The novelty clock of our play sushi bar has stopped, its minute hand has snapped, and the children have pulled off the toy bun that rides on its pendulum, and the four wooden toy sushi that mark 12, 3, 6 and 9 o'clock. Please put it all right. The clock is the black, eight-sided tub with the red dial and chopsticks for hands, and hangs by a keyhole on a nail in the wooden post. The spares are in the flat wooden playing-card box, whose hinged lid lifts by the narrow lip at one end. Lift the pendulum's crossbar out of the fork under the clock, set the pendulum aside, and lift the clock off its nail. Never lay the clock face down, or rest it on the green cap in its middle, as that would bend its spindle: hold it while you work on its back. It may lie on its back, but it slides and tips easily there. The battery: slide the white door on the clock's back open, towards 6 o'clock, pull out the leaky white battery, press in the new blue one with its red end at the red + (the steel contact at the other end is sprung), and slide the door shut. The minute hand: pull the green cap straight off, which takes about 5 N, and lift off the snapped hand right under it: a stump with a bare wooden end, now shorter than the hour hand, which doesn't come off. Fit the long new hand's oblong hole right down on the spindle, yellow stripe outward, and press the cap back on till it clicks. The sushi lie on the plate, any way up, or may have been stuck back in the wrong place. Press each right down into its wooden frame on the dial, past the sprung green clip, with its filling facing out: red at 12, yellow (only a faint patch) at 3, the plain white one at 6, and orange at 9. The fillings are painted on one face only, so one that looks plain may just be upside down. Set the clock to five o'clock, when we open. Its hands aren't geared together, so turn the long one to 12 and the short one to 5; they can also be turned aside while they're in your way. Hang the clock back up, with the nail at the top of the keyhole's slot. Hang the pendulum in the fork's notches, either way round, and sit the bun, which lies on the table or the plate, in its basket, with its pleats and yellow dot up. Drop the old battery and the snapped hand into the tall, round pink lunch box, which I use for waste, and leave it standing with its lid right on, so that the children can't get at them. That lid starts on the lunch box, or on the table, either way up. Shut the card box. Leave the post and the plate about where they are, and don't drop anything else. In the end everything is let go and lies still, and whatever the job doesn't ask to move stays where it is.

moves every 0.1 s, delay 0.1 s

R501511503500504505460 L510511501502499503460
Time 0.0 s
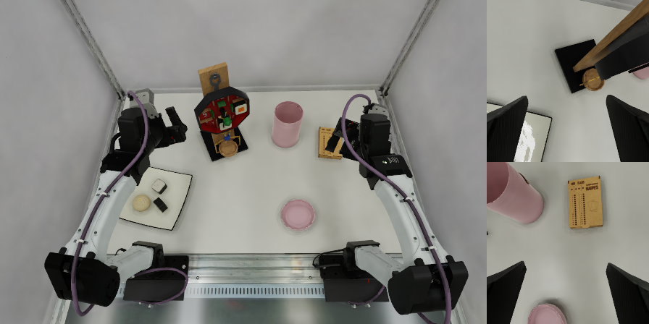C560 R569689370503559581595523480086 L440677381515546587596472498087

R502523506501508511460 L520521502504498506460
R504536510502515519460 L535536503509496510464
R505539515504520526482 L542538506515493513491
R505533521507524530486 L542534509521488514495
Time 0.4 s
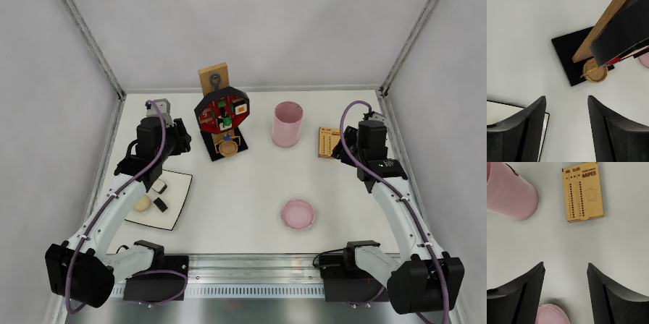C560 R570701369504564577590532469035 L451691377514548587598483494041

R503526524510526532495 L540528513525483514500
R503519525512527533500 L537517513529480512500
R503516525512527534500 L535509513531478509500
R504513525512528534500 L534502510531476506500
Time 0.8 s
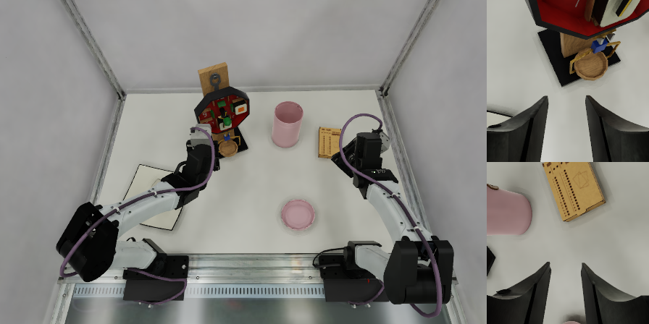C560 R572714372506564576567554449031 L468709377501536593600503498040

R504512524512528534500 L534498507530475503500
R503511523512528534500 L533494507528472500500
R505510522511528534500 L534487509527470497500
R506509521511529533500 L521481522523473493500
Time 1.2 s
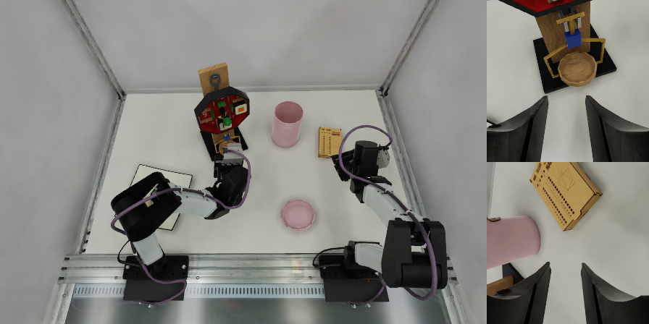C560 R572722375507564577537569438031 L480717377486517598598513512040

R506508520511529533500 L503484529518476491500
R505511516511523526500 L490485522511483492500
R506513514510517518500 L487485517507488494500
R506505512509511510500 L492487508504493496500
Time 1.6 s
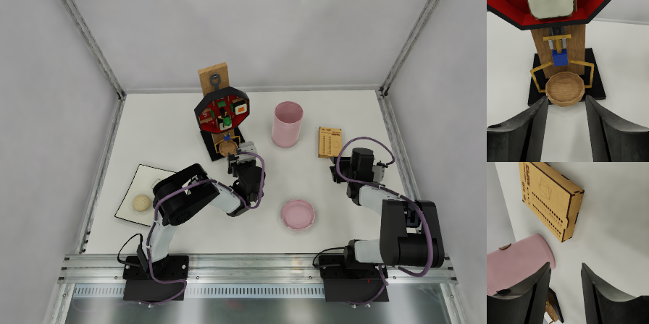C560 R573732377508565576499576435031 L484716384467502594594505533040

R506494512509507505500 L498490505503497498500
R506485513509505502500 L500491505502498498500
R506486511508504501500 L501492505
R506490508505503500500 L501494505
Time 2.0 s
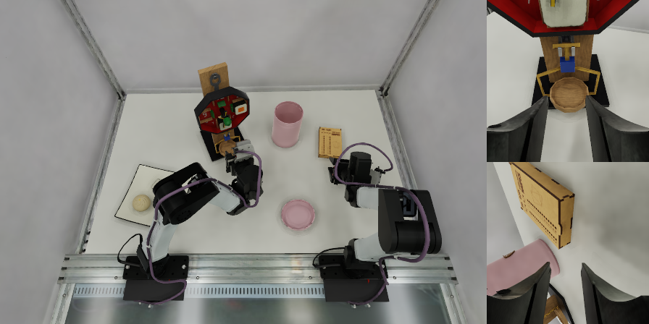C560 R573733379508562578493578438031 L484714384466501594594503534040

R506491506505503500500 L501494505
R506493505504503500500 L501494505
R505493505504503500500 L501494505
R505493505503503499500 L501494505
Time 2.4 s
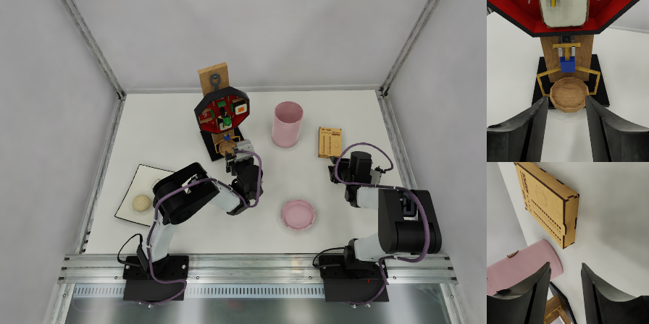C560 R573732379508561579493579439031 L484714384466501594594503534040

R505494504503503499500 L500495504
R505494504503502499500 L499497503
R505494504503502499500 L498499502
R505494504503502499500 L499500501
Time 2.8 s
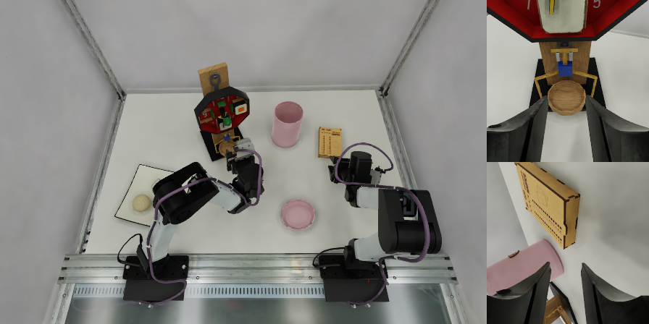C560 R573732379508561579492579440031 L484713385465500594594501535040

R505494504503503499500 L499499501
R505494504503503499500
R505494504503502499500
R505494504503502499500
R505494504503502499500
R505495504503502499500
R505495504503502499500
R505495504503502499500
R505496503502502499500
R504496503502502499500
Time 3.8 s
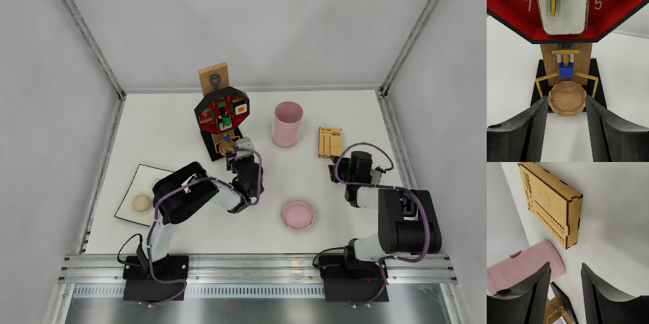C560 R573731379509560579492580440031 L484713385465500594594501535040

R504496503
R504496503
R504496503
R504496503
R505496503
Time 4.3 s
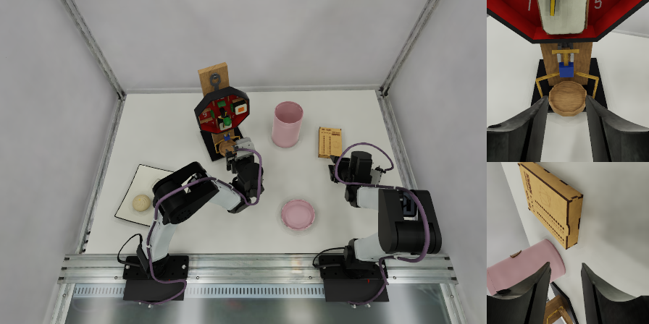C560 R573731379509560579492580440031 L484713385465501594593502535040

R504496503
R504496503
R503496503
R503496502
R503496503
R504503510
R505509517
R505510518
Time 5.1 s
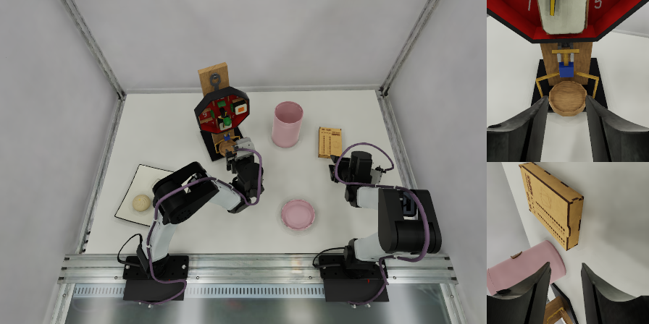C560 R574733380509560579492580440031 L484713385465501594593502535040

R505506521
R505496525506500500500
R505494527507500499500
R504496523505500499500
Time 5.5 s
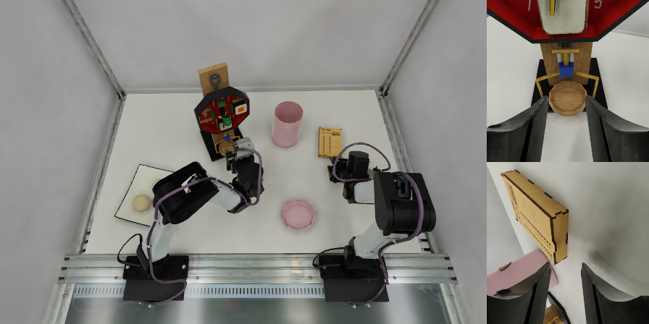C560 R575739384510562578491578438031 L484713385465501594593502535040

R502495519505499499500
R502493518504499499500
R502492519504499499500
R502492517504499500500
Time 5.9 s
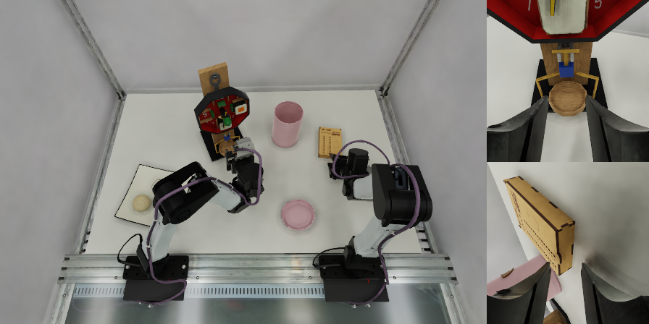C560 R575739387510561578491579440031 L484713385465501594593502535040

R502493515503499500500
R503495514
R501495513
R500495511
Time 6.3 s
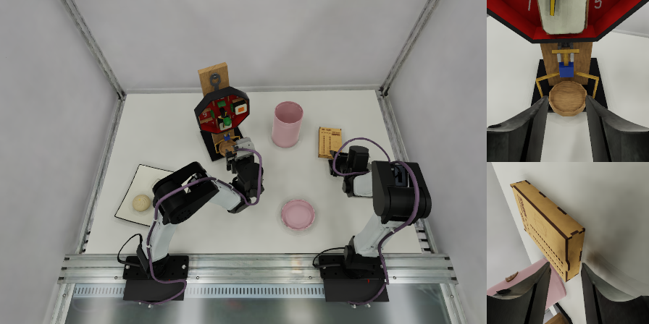C560 R576739389511560579491580440031 L484713385465501594593502535040

R499496507
R499495506
R498496506
R498496506
R498496506
R498496506
R498495506
R498496506
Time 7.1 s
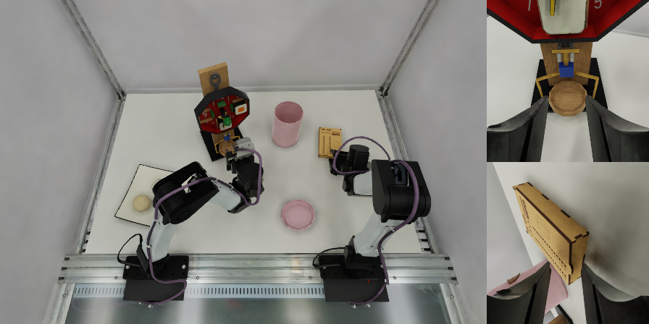C560 R576738390511560579490580441031 L484713385465501594593502535040

R499497504
R499499502
R499499502
R500499502
R500499502
R500498502
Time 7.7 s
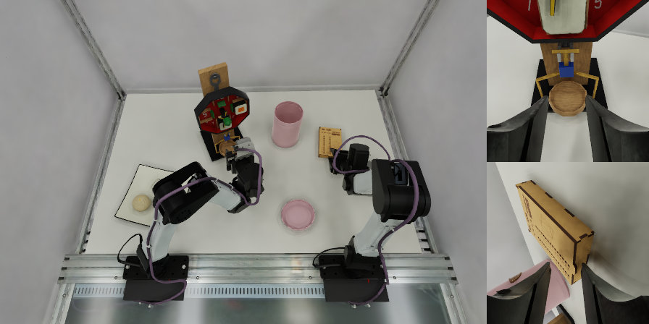C560 R576738391510560580491580441031 L484713385465501594593502535040

R500498502
R500498502
R499498502
R500498502
R500498502
R500490504503500499500
R500482505505500499500
R500483505505500499500
R500483504504500499500
R500486503503500499500
R501488503
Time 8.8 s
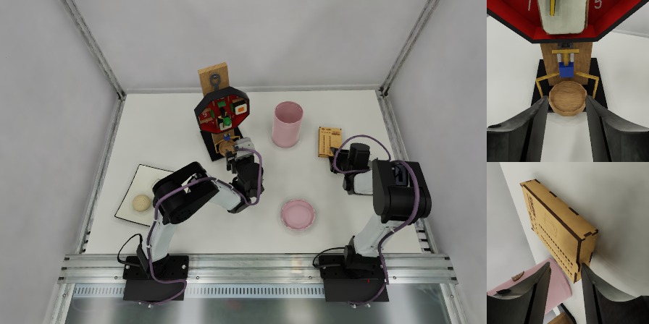C560 R576736391510558581491581442031 L484713385465501594593502535040

R501489502
R500490502
R500489502
R500489502
R500487502
R499486502503499499500
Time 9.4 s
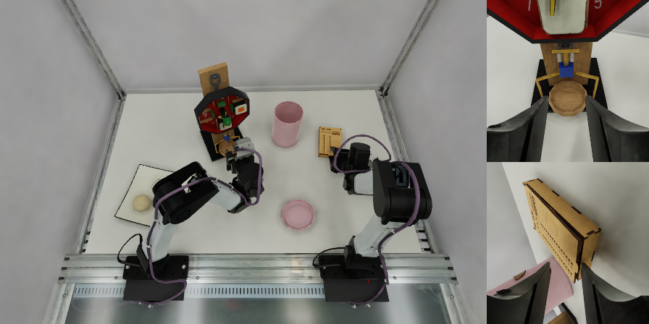C560 R576736391510558581491581443031 L484713385465501594593502535040

R499485502504499499500
R498485502505500499500
R498481503506500499500
R498475504508500499500
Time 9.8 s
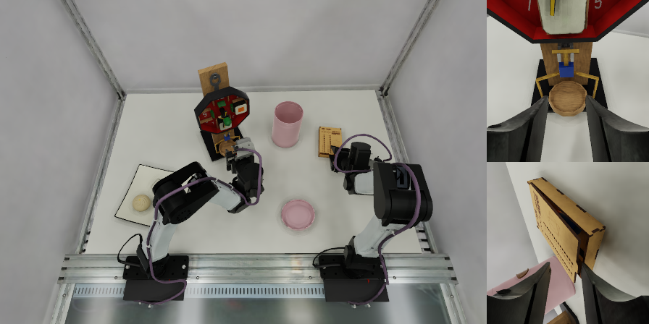C560 R576734392510557582491582444031 L484713385465501594593502535040

R499470505509500498500
R500468506510500498500
R500469508510500498500
R501470510510500498500
